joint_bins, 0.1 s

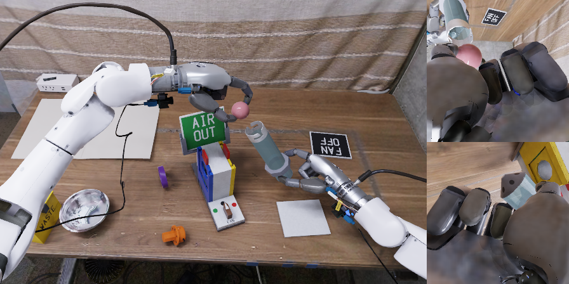R joints -57 -65 -29 -91 14 28 -9, 529 -206 139, 21 91 -36, -98 22 -1, 46, tips -17 -140 238, -16 -193 238, 4 -138 136, 28 -137 128, 36 -151 114. L joints 13 29 35 -91 17 -25 -40, 557 -71 336, -10 -51 -85, 78 -58 25, 38, tips -57 145 222, -56 194 223, -24 140 124, -1 144 121, 16 150 113. Camera 27 -1 824, 66 -2 -75, -1 -100 1

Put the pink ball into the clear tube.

128 128 128 128 128 128 128 0 128 128 128 128 128 128 128 128 128 128 128 128 128 128 128 127 127 128 129 128 128 128 0 128 128 128 128 128 128 128 128 128 128 128 128 128 128 128
